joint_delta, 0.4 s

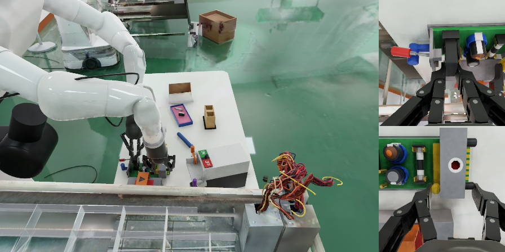R joints 98 -78 -85 32 -89 -67 16, 463 -84 37, 2 26 -97, 100 3 3, 54. L joints -77 65 76 -72 86 46 158, 347 -44 53, 4 -65 -76, 100 4 2, 14. Camera 623 -801 876, -5 77 -64, 100 6 -1

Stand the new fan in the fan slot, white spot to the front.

R500500500500501500500488 L462527549463593504355486
